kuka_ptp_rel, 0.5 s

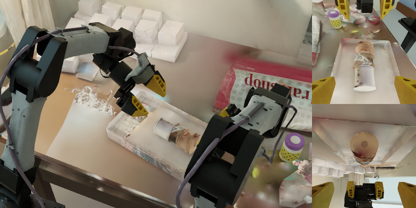R joints -13 90 62 -61 -45 93, 290 -172 138, 17 69 -70, -97 25 0, 83. L joints -13 119 89 -64 66 94, 336 -3 137, -24 -88 -41, -97 25 2, 75. Camera -385 -273 1052, 60 22 -77, 34 -94 0

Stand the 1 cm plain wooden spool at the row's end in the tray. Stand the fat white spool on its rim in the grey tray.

END
